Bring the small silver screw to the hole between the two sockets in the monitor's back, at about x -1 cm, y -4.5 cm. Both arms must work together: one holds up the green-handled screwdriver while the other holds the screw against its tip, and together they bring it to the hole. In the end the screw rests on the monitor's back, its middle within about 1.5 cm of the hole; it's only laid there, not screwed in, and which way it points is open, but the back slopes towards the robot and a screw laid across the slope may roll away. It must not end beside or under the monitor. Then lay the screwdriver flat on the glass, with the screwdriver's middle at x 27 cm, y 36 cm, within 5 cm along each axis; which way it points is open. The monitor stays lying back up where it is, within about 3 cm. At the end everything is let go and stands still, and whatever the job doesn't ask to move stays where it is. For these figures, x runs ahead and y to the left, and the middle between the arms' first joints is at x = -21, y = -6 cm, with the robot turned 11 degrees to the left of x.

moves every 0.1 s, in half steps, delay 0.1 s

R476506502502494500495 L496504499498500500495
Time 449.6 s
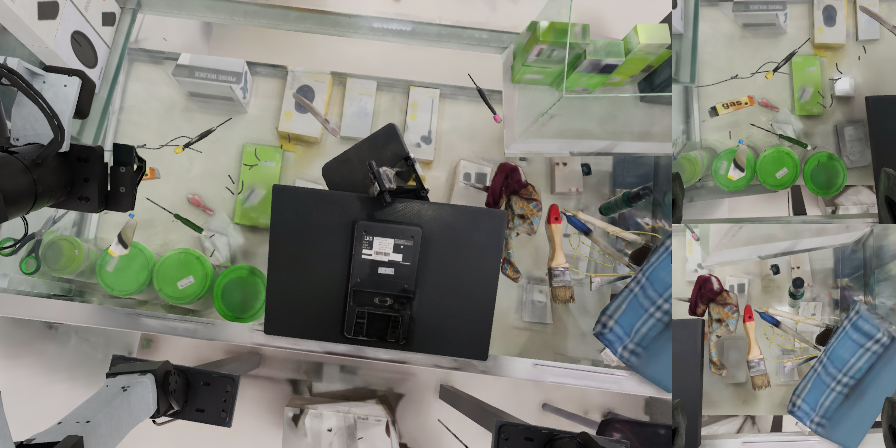C578 R603631269507587549599501485098 L429633297506588547599500487098

R450514505504488499495 L493510497498500500495
R426520507506484499494 L489518496496500501494
R418516509510484498494 L484524493494498501494
R419512513514486499494 L482524493494498501494
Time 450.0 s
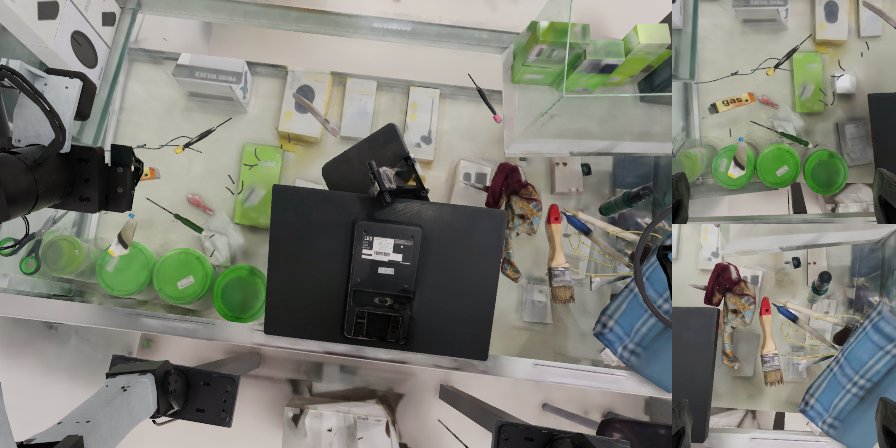C578 R595635269502588548600501494091 L428635297506589545599500488091

R449506511512494500494 L487514494498500500494
R450506515512496500494 L484516493496502501494
R442508517512494500494 L482520491496502501494
R424514516512490500494 L480528489494500501494
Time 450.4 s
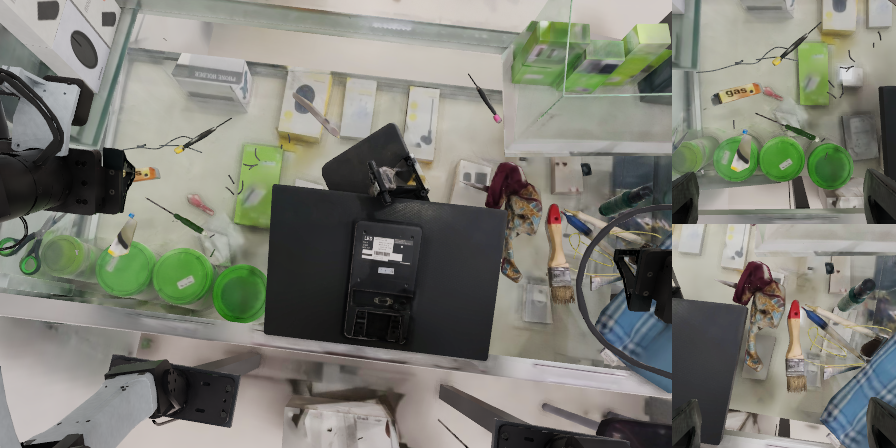C578 R584638270498586550600501503082 L425639297504591542599500490082

R445506512513494502494 L488522490496502499494
R448504516514496501494 L488520490498502500494
R442506519514494501494 L486520490498502500494
R424512518514488501494 L482526489496502499494
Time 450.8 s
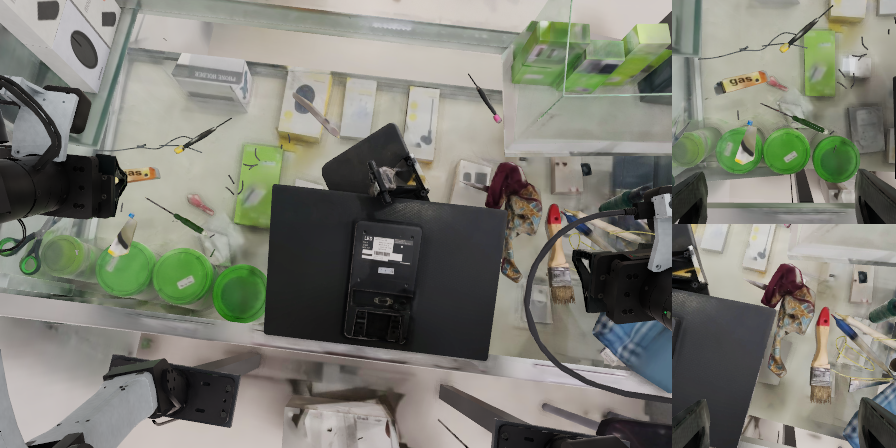C578 R574641271494585552600501510075 L423643296503592538600500491075

R444506516513494502494 L486516490496502499494
R446506518513496504494 L486518492496502499494
R440506519513494504494 L488524492496502499494
R424514520513490504494 L484534489492502499494
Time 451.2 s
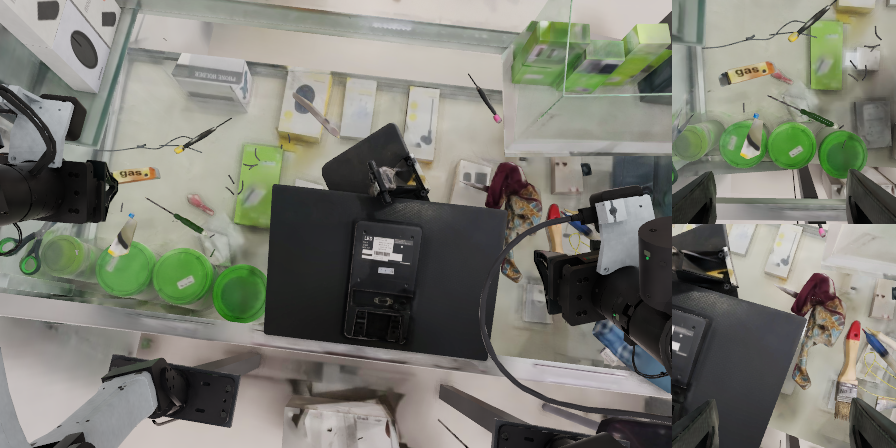C578 R561644272489583554598500520065 L419647294502593536600501492065

R440510519511492502494 L488524490494502499494
R441512523511494502494 L486522492496502499494
R435514524511492504494 L484526493494502499494
R421520523513488504494 L480534489492500499494
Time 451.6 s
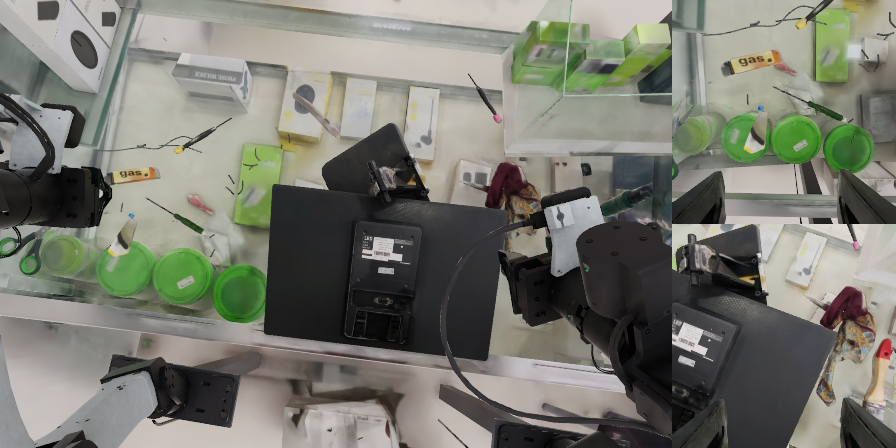C578 R551646273484581556596500528056 L416652293502595532600501493056

R438514519511492504494 L486526492494502499494
R439512521511492504494 L486528492492502499494
R433510522511492506494 L484530493492502499494
R417516521511488506494 L480536489489500498494
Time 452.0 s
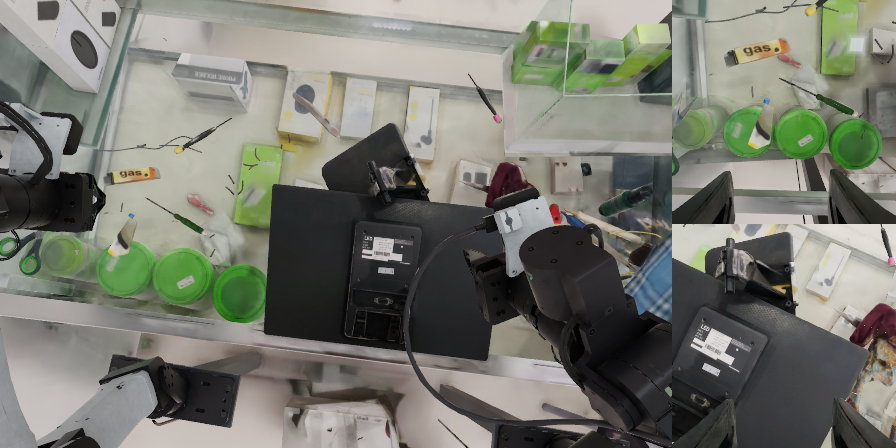C578 R540650274479580556594500535048 L414656292501596530600501493048

R434514518509492504494 L484530491491500498494
R435514520511492504494 L482530491492500499494
R431512521511490506494 L482530491492500499494
R414518520511486506494 L479536488490500500494
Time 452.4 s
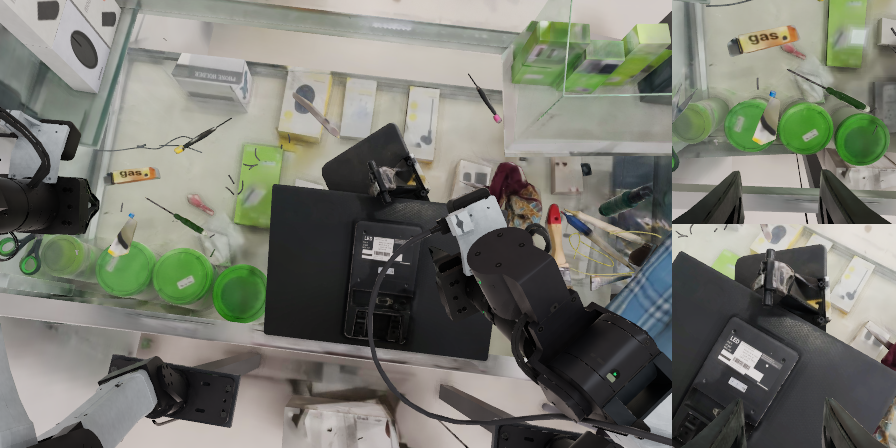C578 R529653275474578556590500543039 L411660291501597526600500495039

R434514518509490504494 L484530489490500500494
R432512519509490506494 L484530489490502500494
R428508519512488508500 L480530489490500500494
R410512521514484508500 L475538486488500500494
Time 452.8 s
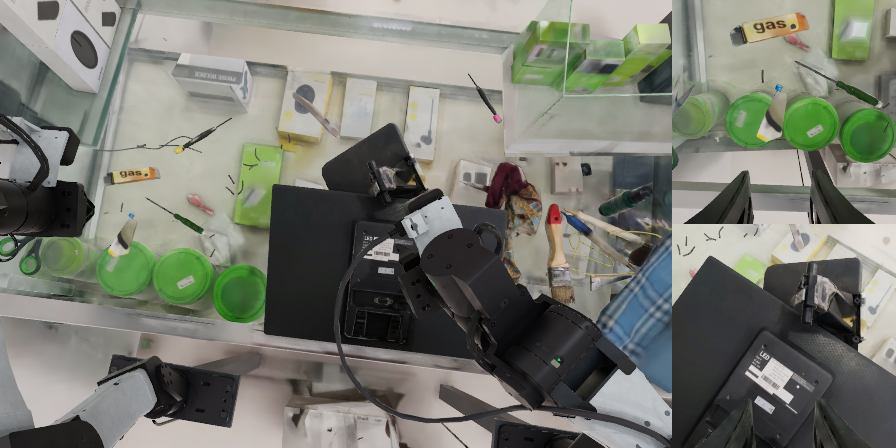C578 R519657276469577556587500549031 L409664290501597523600500495031

R428506517511486506500 L481530487488500500494
R426502520512486508500 L481530487488500502494
R420494521514484510500 L481530485490500502494
R402494522514480512500 L476538482488500500494
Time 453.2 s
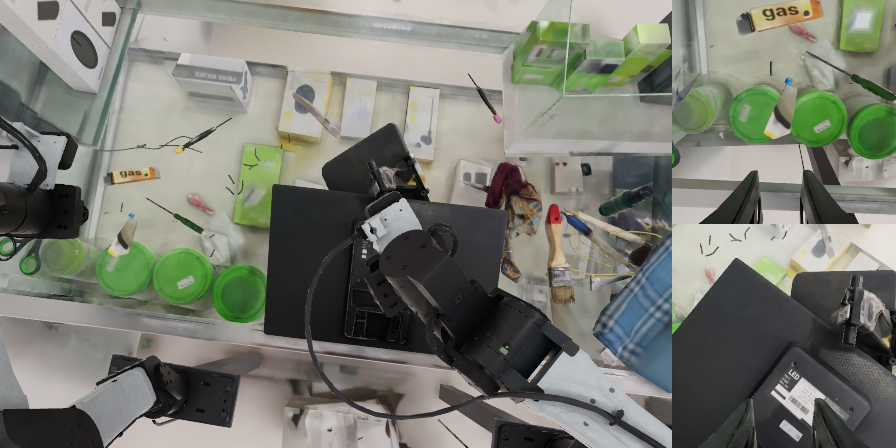C578 R510662277465577554584499555030 L405668290501598519600500496022

R418492517512484510500 L481532483488500500495
R418494517512484512500 L481530487488500500500
R413492516512482512500 L481532485488500500500
R397498517513478514500 L476538482488500500500
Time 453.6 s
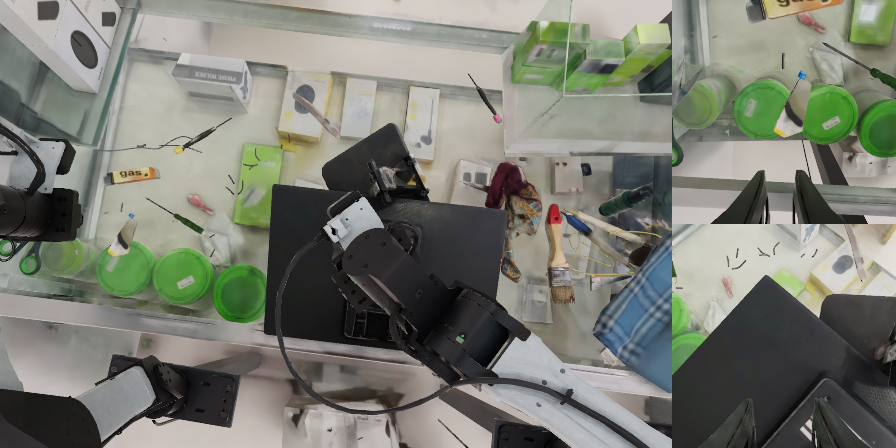C578 R497665279459574554579499562030 L402673289500599516600500498016

R417496513510482510500 L483532483488500500500
R417498513508482511500 L483530485488500500500
R413494514510480512500 L481530485488500500500
R395496515511476514500 L478538482487500498500
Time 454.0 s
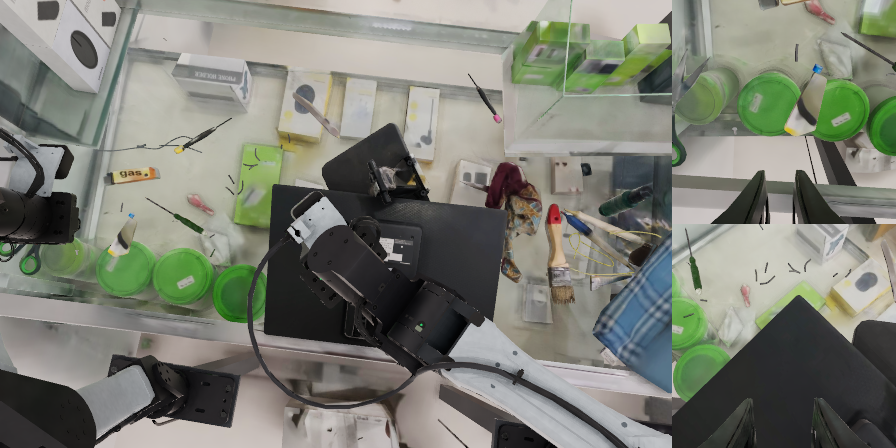C578 R486668281454572552574498568030 L399678288500599512600500499016

R418498509508480513500 L484532481487500498500
R416500507508480511500 L485532482490500500500
R412498510508480513500 L483532483490500500500
R395500513511478514500 L478538482487500498500
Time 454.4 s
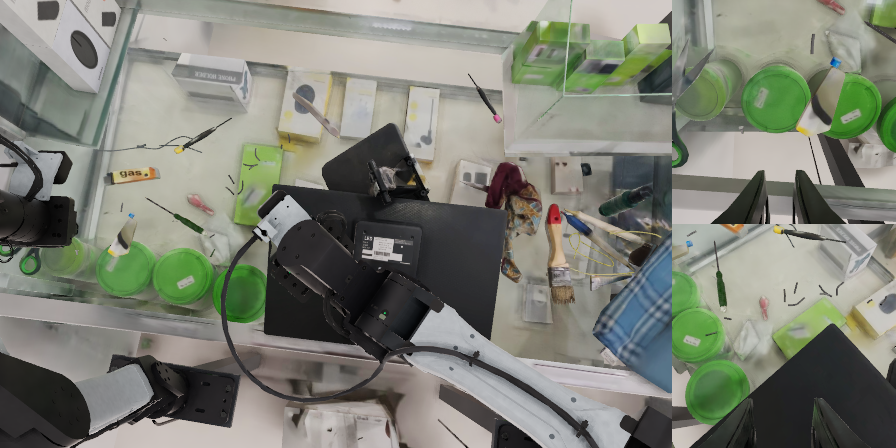C578 R475671282448570549567499574030 L396682287500600509600500500016

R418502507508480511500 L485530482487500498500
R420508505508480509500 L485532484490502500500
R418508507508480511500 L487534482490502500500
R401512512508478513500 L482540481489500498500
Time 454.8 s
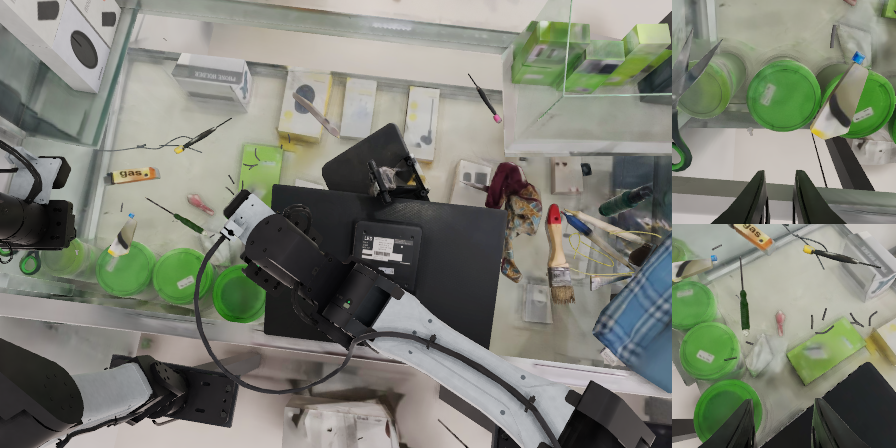C578 R464674284442568546561499579030 L393687286499600506600501500016

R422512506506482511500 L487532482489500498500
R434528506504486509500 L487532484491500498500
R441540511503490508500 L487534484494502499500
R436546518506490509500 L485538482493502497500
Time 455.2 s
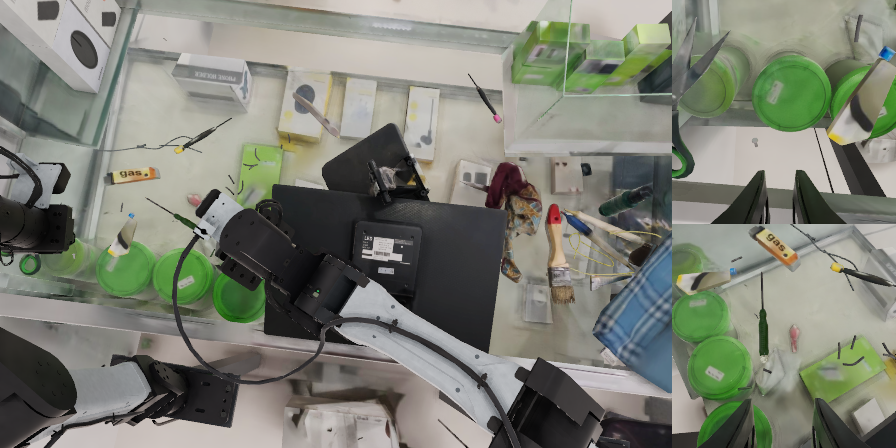C578 R454680285438566543556499583030 L390692285499600504600501501016

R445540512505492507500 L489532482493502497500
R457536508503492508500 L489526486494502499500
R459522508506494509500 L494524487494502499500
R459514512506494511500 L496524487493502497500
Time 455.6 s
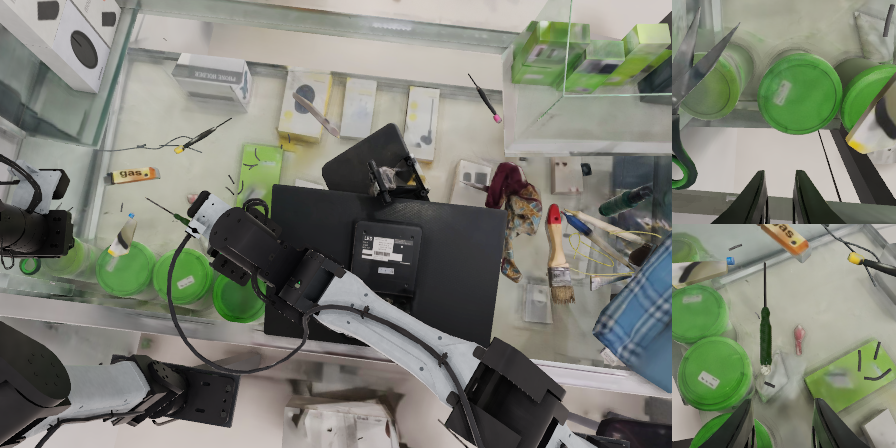C578 R449689287438566541554499584030 L388696284499600503600501501016

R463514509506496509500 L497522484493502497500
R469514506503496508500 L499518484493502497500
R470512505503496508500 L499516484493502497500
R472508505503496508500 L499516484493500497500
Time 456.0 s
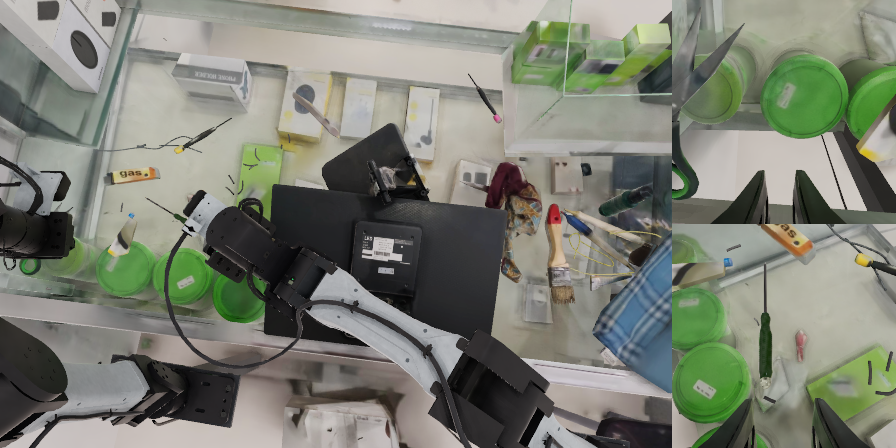C578 R447693289437565541554499584030 L387698284499600504600501501016

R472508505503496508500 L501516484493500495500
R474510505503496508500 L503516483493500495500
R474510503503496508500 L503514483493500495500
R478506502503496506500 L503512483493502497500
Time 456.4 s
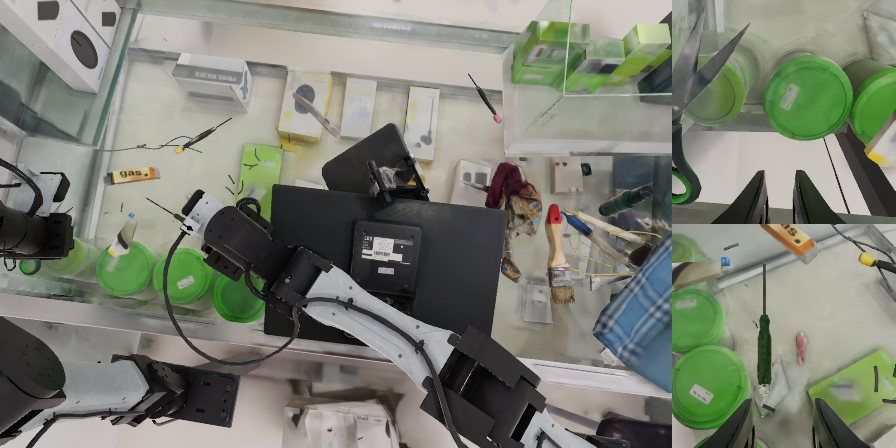C578 R445695290436565542554499584030 L386699284499600504600501501016

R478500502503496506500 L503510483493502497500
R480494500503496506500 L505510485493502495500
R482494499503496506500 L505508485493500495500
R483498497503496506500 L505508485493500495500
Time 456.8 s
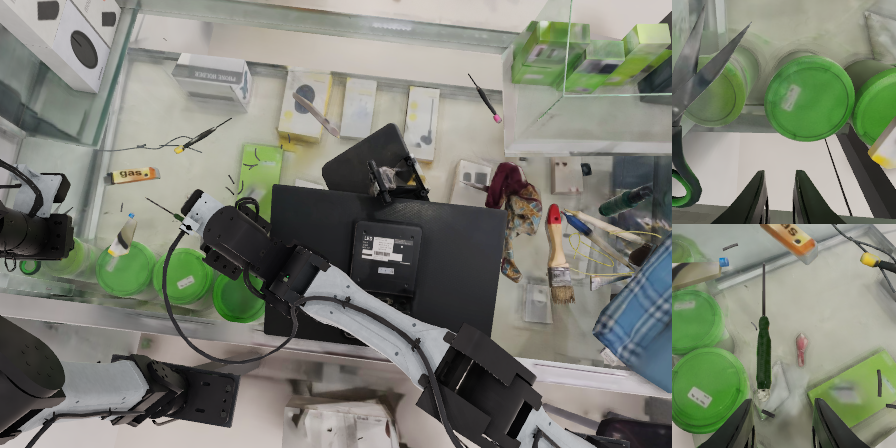C578 R445696290436565542554499584030 L386700284498600504600502501016

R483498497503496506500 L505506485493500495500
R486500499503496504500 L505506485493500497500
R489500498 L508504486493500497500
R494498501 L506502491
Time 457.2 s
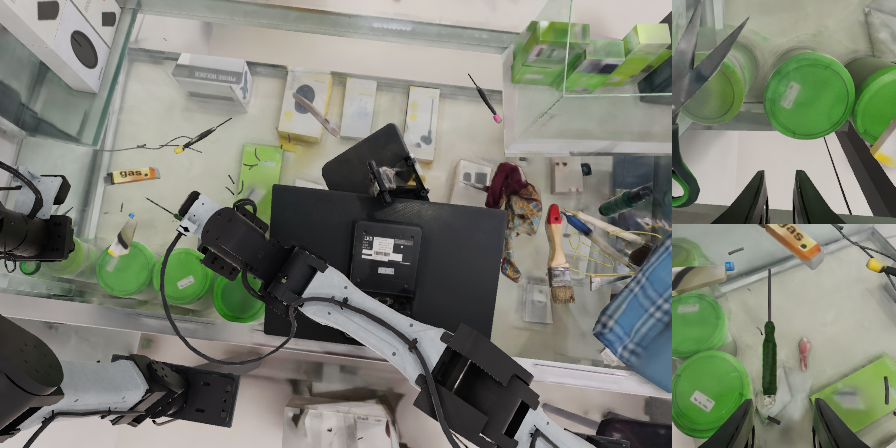C578 R443696290435563541553499585030 L385700283499600503600501501016

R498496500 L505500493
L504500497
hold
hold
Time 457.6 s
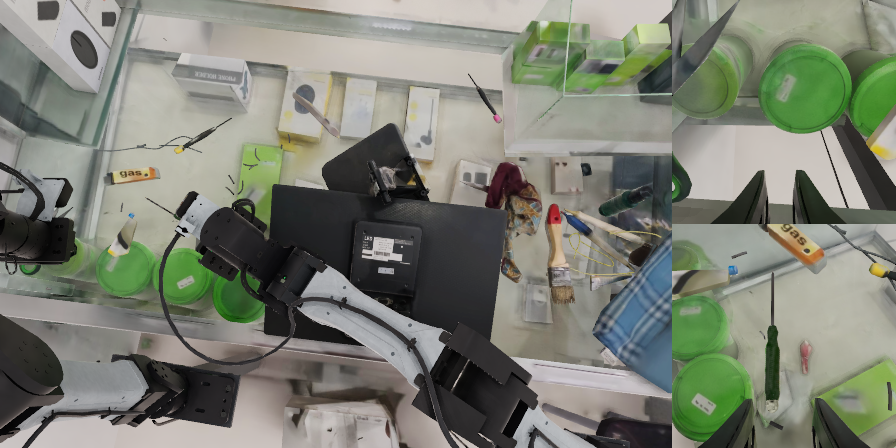C578 R442696290434563541552499585030 L386701282500600501600500501016

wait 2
R483516505
R469528510
R463540511498498500500
R474548505495498495500
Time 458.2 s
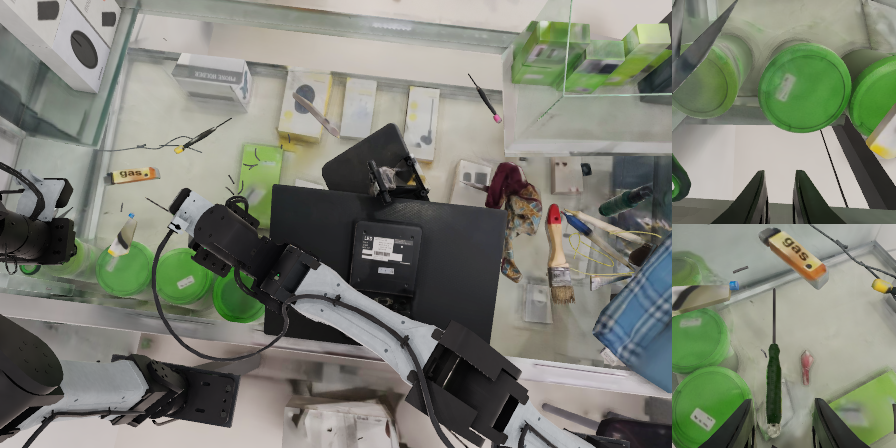C578 R438696292432560542552499586030 L386701282500600500600500501016

R484544501495498493500
R488534500495500495500
R493528497497500494500
R499530494497500494500
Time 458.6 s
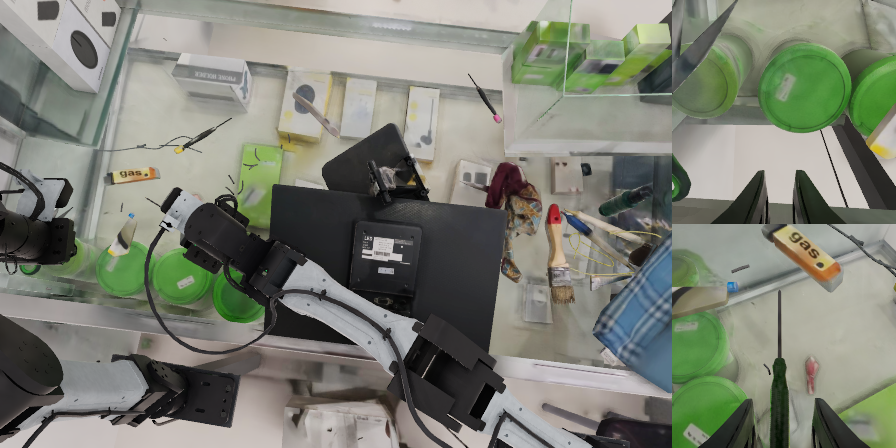C578 R434701293432560541551499586030 L386701282500600500600500501016

R503534495495500495500
R504534497497500494500
R504534499497500494500
R502524502
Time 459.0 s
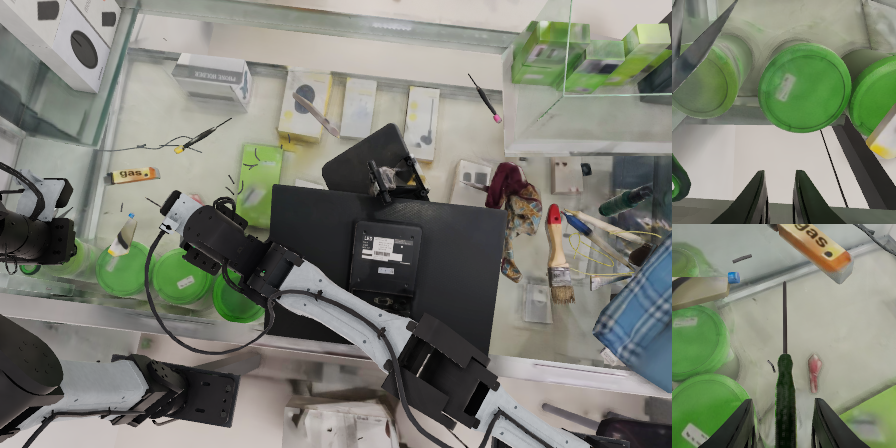C578 R433704293432561541551499586030 L386701282500600500600500501016

R502514502
R504508499
R506508499
R506510499
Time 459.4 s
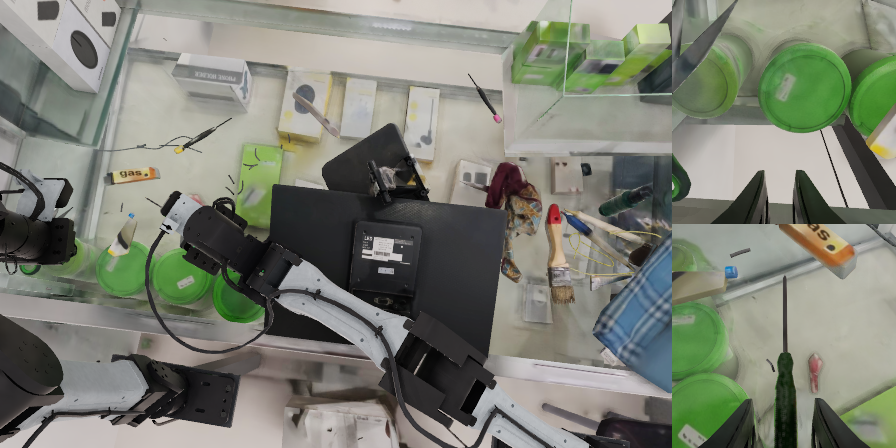C578 R433706293432561541551499586030 L386701282500600500600500501016

R506510499
R506510499
R506508499
R504506499
R504506499
R502504500
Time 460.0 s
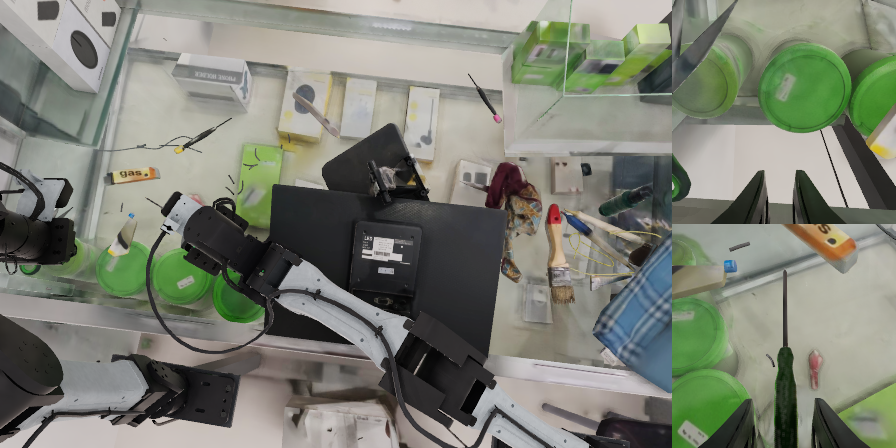C578 R433706293433562540551499586030 L386701282500600500600500501016

hold
R502504500
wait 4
L497500496500492500500
R502504500 L495500495500484500500
R500504500500502500492 L489500486500462500500
R500502500500502500492 L484500479500442500500
R498500502500502502484 L478498467500418500500
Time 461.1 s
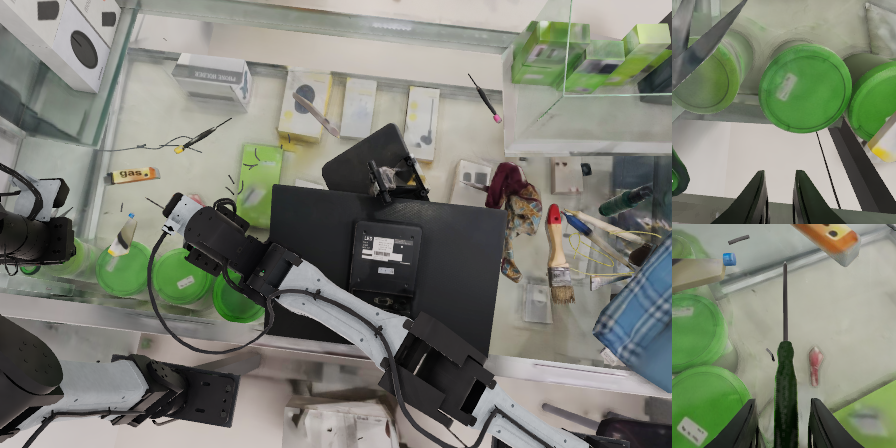C578 R434707292433563540551499586025 L385701281500600500600500510016

R498500502500500502486 L479498463500402500500
R498500502500500502488 L480498459500394500500
R498500502500500502491 L480496457500390500500
R498500502500500500492 L480494459502388502500
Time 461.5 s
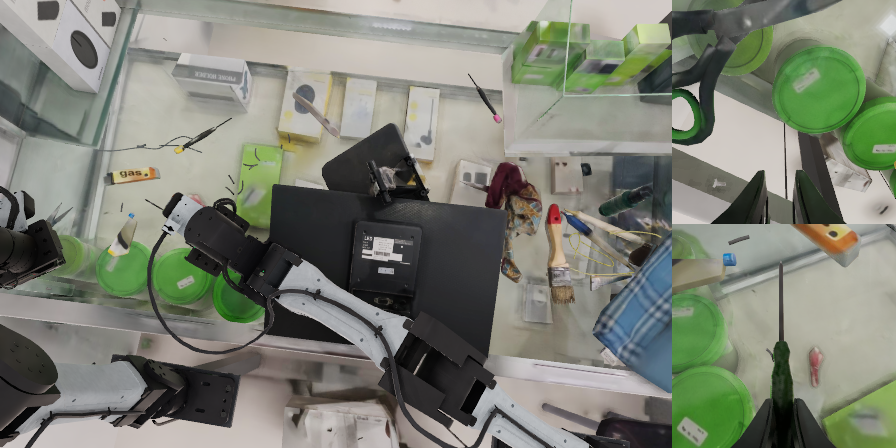C578 R434707292433563540551499586011 L381701276501600500585499553016

R498500500500500500495 L480492459502386502500
L483494462502394502500
L484494468502402502500
L491496475500424502500
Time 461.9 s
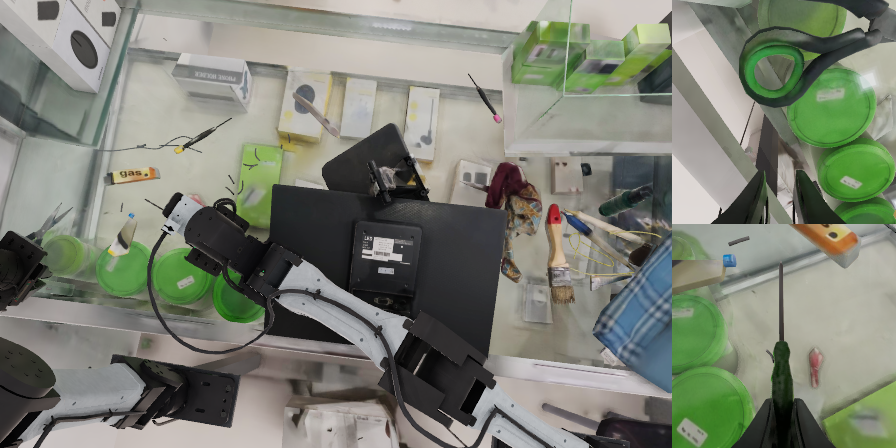C578 R434707292433563540551499586011 L377701270500600500546500589016

L496496480500442500500
L500494488502464502500
L502494489502478502500
L503494493502488502500
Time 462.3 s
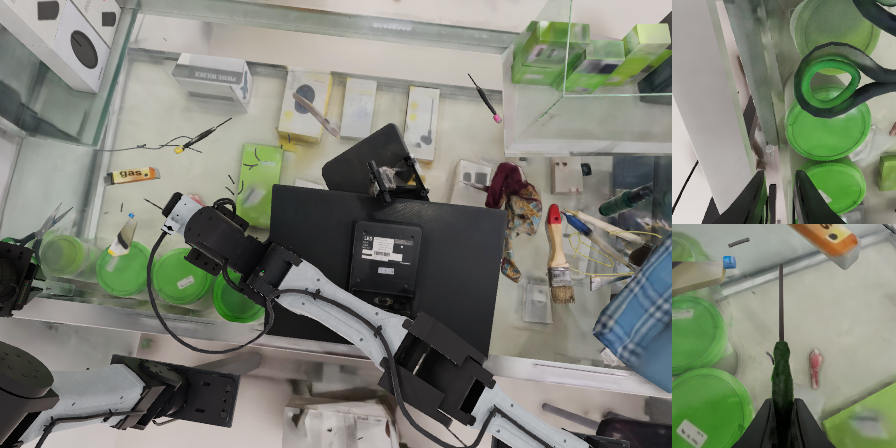C578 R433707293433562540551499586011 L375701268500600500521500598016

L503496495500494500500
L503496495
L503496495
L503496495
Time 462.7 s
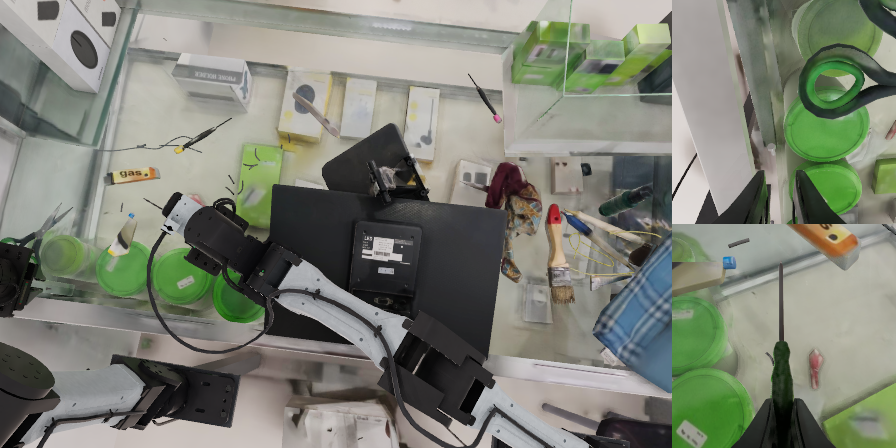C578 R433707293433562540551499586011 L375701268500600500518500598016

L503496495
L505498495
L505500495
L506502497
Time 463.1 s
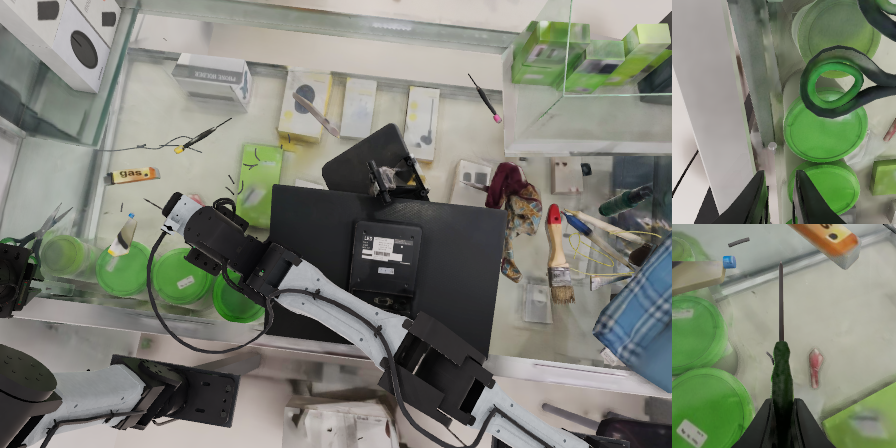C578 R433707293433563540551499586011 L375700268500600501517500598016

hold
hold
hold
R509476496 L502512498500492500500
R517452493 L502524498500484500500
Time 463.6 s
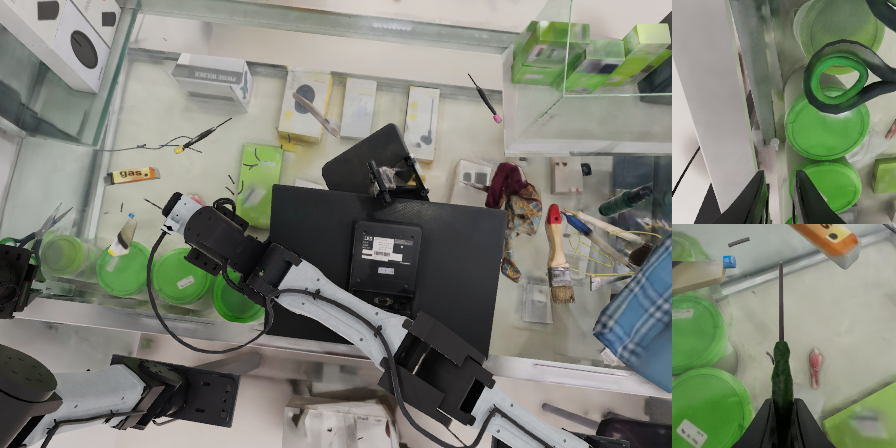C578 R433707293433563540551499586011 L376700267500600500517500599016

R528426485 L500528498502480502500
R535400479 L492528501503478504500
R535376479 L489528504503478504500
R518380489506500511490 L489520508503484504500
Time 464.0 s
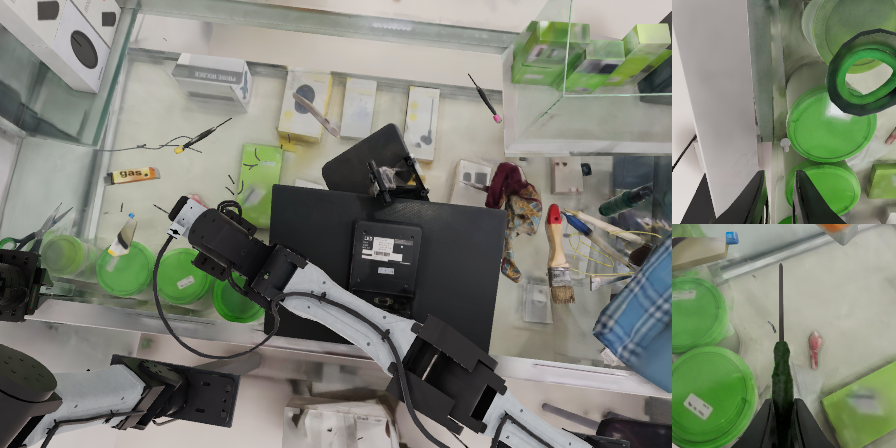C578 R438706290436567538551499586011 L378703266501600499510501600016

R526380485508500513490 L491520508502490502500
R538392477506500511490 L493522505
R551396470506500509490 L495526505
R531398482509500515490 L495522505
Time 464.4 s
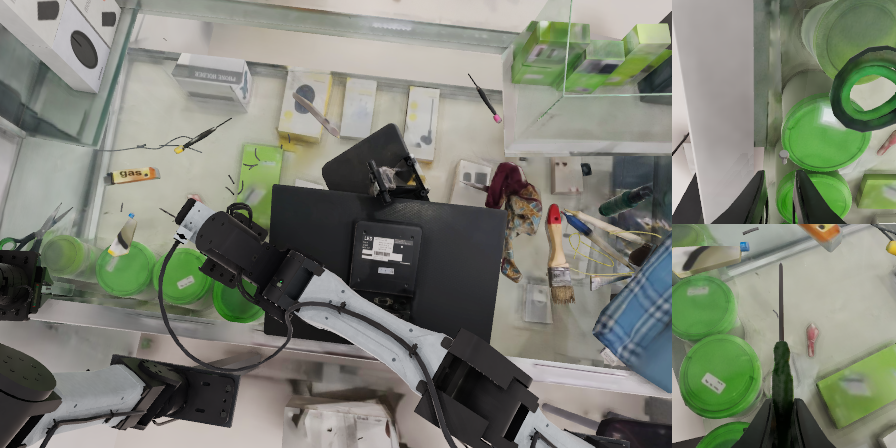C578 R445696285438569537550499586011 L377705266500600500503500600016

R531390482511500516490 L495520505
R539394479511500516490 L495518505
R553398470509500515490 L495520505
R535402481509500517490 L496518503
